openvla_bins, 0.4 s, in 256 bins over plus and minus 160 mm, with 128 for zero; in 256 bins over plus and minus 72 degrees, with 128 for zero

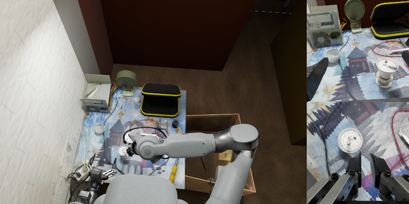R -112 231 1188, -29 20 94, 72 -61 34, 16. L -231 261 1150, 19 -71 68, 98 17 -10, 100. Camera 1295, 2 -47 -88

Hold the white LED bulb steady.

128 128 128 128 128 128 38 140 129 148 128 130 135 255
